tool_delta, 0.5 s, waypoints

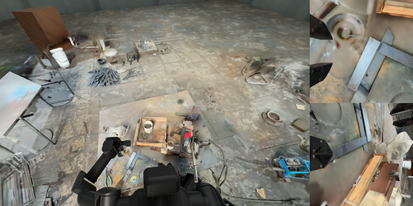R 13 1228 398, -62 50 60, 69 0 72, 0. L -333 1195 492, 7 100 0, 5 0 -100, 48. Camera 1299, -2 73 68, 100 3 0

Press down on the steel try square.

R500500500500500500500 L497503498500500500503
